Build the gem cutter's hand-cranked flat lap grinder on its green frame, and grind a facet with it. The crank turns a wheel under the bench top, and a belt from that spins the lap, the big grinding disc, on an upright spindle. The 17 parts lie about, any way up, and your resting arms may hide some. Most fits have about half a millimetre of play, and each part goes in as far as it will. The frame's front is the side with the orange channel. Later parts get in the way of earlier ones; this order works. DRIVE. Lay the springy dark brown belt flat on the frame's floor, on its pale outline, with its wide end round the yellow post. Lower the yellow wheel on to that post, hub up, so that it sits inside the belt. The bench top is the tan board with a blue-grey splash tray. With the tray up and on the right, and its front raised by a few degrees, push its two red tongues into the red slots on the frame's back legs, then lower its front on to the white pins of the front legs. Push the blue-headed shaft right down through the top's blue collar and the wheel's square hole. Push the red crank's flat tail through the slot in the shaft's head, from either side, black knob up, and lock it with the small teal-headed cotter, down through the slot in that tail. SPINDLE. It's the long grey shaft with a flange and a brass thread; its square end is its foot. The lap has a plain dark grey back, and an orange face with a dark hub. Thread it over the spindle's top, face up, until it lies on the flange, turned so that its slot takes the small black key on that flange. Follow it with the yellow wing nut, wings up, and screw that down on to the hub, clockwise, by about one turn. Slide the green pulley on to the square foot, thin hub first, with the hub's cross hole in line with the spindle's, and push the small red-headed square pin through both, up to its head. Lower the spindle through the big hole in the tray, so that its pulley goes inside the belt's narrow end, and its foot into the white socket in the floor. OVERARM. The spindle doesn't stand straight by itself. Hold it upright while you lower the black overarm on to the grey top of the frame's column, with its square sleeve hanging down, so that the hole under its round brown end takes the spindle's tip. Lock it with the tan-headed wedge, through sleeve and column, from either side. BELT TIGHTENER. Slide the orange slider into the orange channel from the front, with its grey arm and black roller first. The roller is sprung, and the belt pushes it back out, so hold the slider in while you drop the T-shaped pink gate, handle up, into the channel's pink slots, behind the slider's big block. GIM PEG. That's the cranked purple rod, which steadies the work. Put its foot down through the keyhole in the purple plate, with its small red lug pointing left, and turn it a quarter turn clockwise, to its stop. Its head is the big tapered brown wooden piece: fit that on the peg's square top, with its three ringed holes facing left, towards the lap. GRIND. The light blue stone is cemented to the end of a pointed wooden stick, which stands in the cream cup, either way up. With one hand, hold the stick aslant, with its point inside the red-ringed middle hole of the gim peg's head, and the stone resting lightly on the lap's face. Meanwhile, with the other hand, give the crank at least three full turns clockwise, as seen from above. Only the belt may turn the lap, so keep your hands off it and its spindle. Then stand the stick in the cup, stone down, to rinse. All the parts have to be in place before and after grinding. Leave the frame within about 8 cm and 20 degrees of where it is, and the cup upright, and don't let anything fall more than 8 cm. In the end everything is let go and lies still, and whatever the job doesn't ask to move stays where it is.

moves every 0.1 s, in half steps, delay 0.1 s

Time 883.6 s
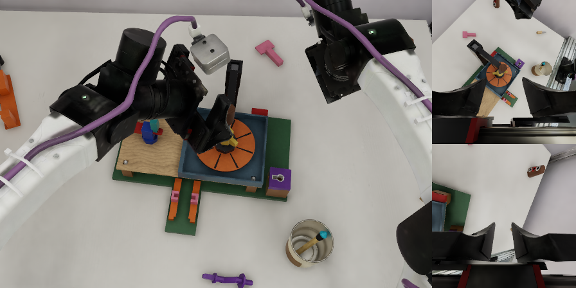C564 R571674369528586543587458527041 L506666347577550539553484417091

R578566463456486490500
R559552470464488493500
R563552467463488494500
R562554462460486495500
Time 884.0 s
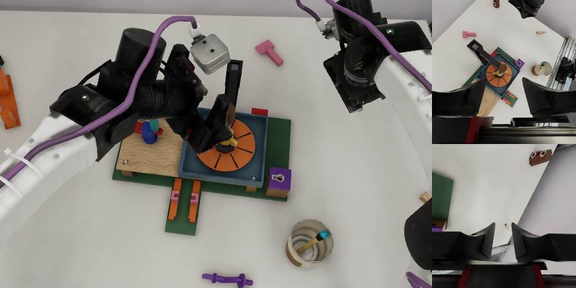C564 R582679366532589532584458535041 L506666347577550539553484417091

R572560454455486496500
R555554460461488498500
R559554455458488501500
R557558451457486503500
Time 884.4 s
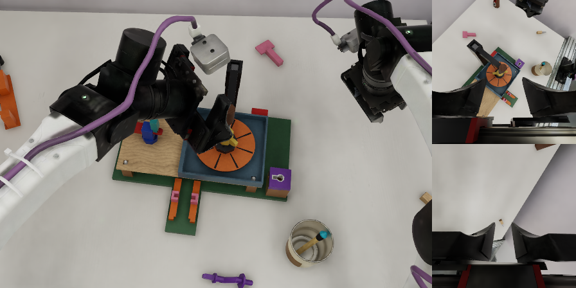C564 R591682361534591522581459542041 L506666347577550539553484417091

R566566441452486504500
R552558451459488504500
R552556448460488507500
R548560446457486510500
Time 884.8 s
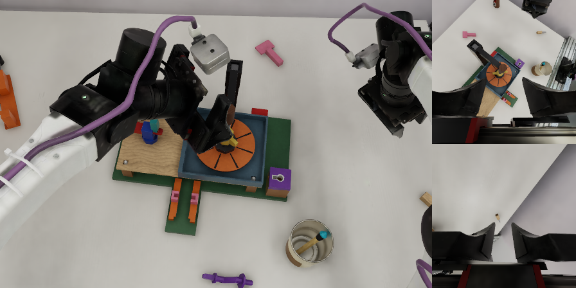C564 R601686356535593511579465550041 L506666347577550539553484417091

R556568434453486512500
R542558444461488512500
R543560440459488514500
R538562436460486517500
